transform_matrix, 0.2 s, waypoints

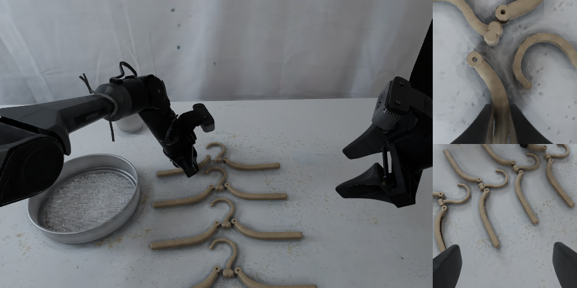R 301 -215 184, 31 58 -75, 90 -42 5, 78. L 486 32 18, 12 -32 -94, -94 -35 0, 12. Camera 2 -16 485, 77 -1 -64, -2 -100 -1
right matrix: 0.291 0.904 0.314 0.301 0.699 -0.424 0.576 -0.215 0.654 0.052 -0.755 0.184; gripper: 0.078
left matrix: 0.324 -0.938 0.122 0.486 -0.880 -0.346 -0.324 0.032 0.347 -0.002 -0.938 0.018; gripper: 0.012

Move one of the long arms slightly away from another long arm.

right matrix: 0.286 0.906 0.312 0.300 0.700 -0.420 0.578 -0.215 0.655 0.053 -0.754 0.184; gripper: 0.080
left matrix: 0.324 -0.939 0.114 0.485 -0.879 -0.343 -0.332 0.033 0.351 0.007 -0.936 0.037; gripper: 0.000
